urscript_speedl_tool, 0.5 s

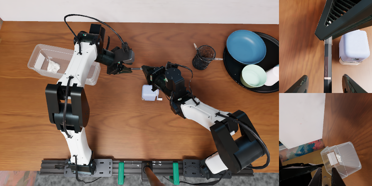R 27 736 367, -64 31 70, 6 93 -36, 9. L -36 732 369, 75 66 -3, -2 -2 -100, 35. Camera 895, 1 94 33, 100 -1 0

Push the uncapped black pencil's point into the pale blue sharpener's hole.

speedl(in_tool([0.000, 0.000, 0.000, 0.00, 0.00, 0.00]), a=5) # right
rq_move(255) # right
speedl(in_tool([-0.007, -0.001, 0.016, 0.00, 0.00, 0.01]), a=5) # left
rq_move(162) # left
